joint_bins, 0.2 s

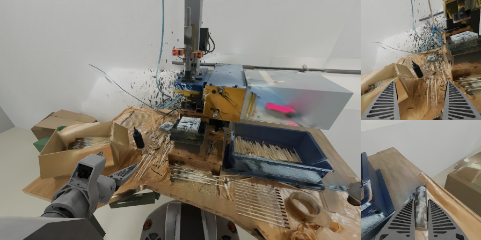R joints -104 -2 50 -137 63 -70 -49, 94 -613 62, 51 -53 -68, -78 -62 -10, 31. L joints 162 33 -19 -167 -17 25 23, 112 259 202, 93 0 -36, -12 -95 -30, 119. Base. Camera -236 27 588, 85 3 -53, 3 -100 -1

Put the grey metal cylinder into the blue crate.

135 104 155 130 189 96 107 0 128 128 128 128 128 128 128 252 128 128 128
